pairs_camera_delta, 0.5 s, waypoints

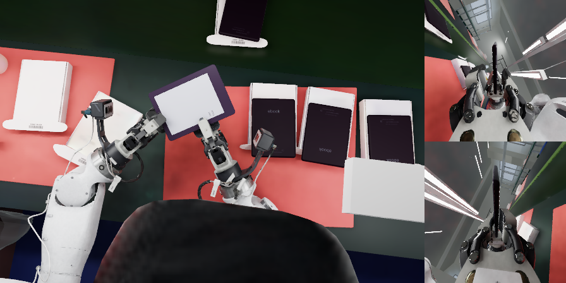R -20 -44 820, -44 -88 -15, 5 -19 98, 9. L -111 -52 824, 77 -62 -15, -4 19 -98, 32. Camera 1004, 0 -18 -98

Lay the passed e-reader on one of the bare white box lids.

R: position x=+0 y=+0 z=+0 grip=-9 | L: position x=+3 y=-3 z=-2 rotation rx=+0.3 ry=+0.2 rz=+0.0 grip=-32
